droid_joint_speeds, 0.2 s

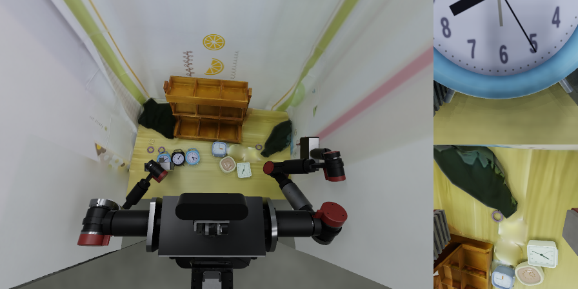R joints 145 -106 -55 -134 -62 142 12, 312 -413 302, 30 -2 -95, -95 1 -30, 70. L joints -79 -84 131 -121 10 102 -43, 291 297 25, 16 0 -99, 6 -100 1, 70. Camera 28 -3 1267, 32 -1 -95, 0 -100 1

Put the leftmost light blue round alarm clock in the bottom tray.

[0.00, 0.00, 0.00, 0.00, 0.00, 0.00, 0.00, 0.00, -0.05, -0.13, -0.10, 0.10, 0.07, 0.04, -0.20, 0.00]
